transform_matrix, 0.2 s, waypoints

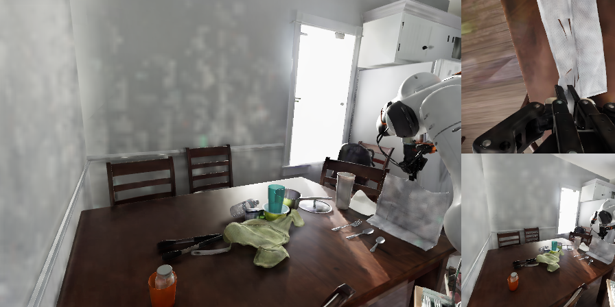R 739 139 265, 14 -14 -98, -74 65 -20, 9. Camera -576 183 574, 78 59 -21, 61 -79 3
matrix: -0.660 -0.737 0.143 0.739 -0.751 0.645 -0.140 0.139 0.011 -0.200 -0.980 0.265; gripper: 0.009

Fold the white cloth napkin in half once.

matrix: -0.646 -0.752 0.127 0.738 -0.763 0.636 -0.117 0.141 0.008 -0.172 -0.985 0.262; gripper: 0.000
